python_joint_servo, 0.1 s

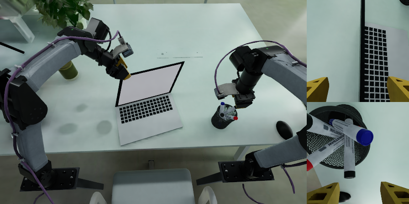R joints 10 90 76 -79 8 -79, 260 -374 149, -3 -14 -99, 100 0 -3, 41. L joints -27 122 117 -61 36 33, 394 89 198, 2 -67 -74, -93 -29 23, 60. Camera -71 -2 720, 50 -3 -86, -4 -100 1
right.servo_j([0.182, 1.578, 1.328, -1.379, 0.131, -1.380])
right.gripper.move(0.041)
left.servo_j([-0.474, 2.126, 2.041, -1.066, 0.627, 0.570])
left.gripper.move(0.060)

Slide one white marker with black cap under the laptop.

right.servo_j([0.183, 1.577, 1.325, -1.405, 0.135, -1.380])
right.gripper.move(0.040)
